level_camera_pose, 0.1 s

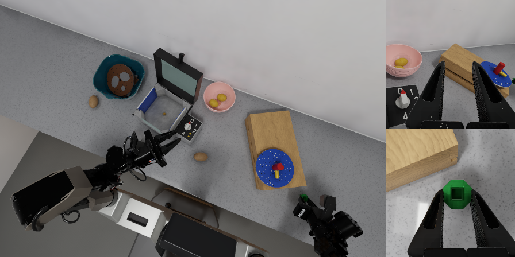R 443 820 -89, 12 79 60, 96 7 -27, 30. L -57 616 126, 87 -5 49, 44 -36 -82, 31. Camera 907, 0 97 24, 100 0 0
R611705228512579560596507473030 L486654281587495549544464418031

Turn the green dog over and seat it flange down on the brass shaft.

R607699229507580560596512473019 L485654281587496549545464418032
